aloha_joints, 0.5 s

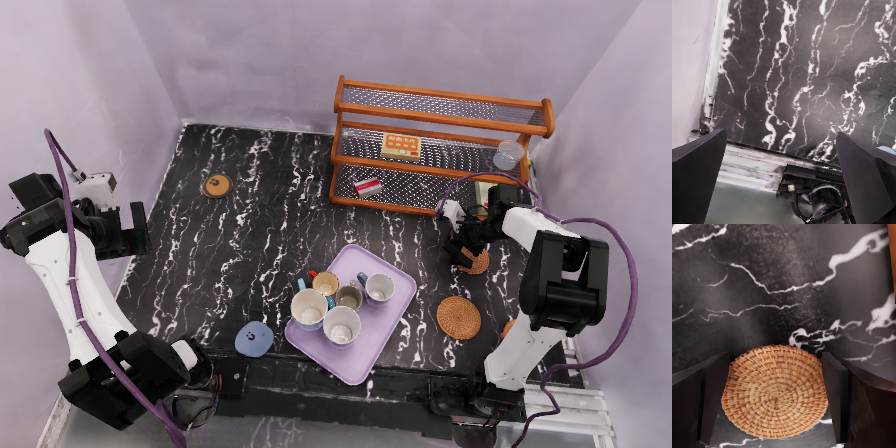R joints -5 110 67 -35 -28 -70, 370 -290 19, 23 44 -87, 92 -39 4, 72. L joints 43 69 73 -66 14 24, 199 454 222, 49 13 -86, 27 -96 1, 89. Camera -93 7 893, 50 3 -86, 9 -100 1
[0.750, 1.202, 1.268, -1.153, 0.252, 0.411, 0.99, -0.083, 1.912, 1.162, -0.609, -0.487, -1.217, 0.80]

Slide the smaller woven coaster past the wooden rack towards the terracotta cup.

[0.750, 1.202, 1.268, -1.153, 0.252, 0.411, 1.00, -0.333, 1.920, 1.162, -0.808, -0.511, -1.553, 0.80]
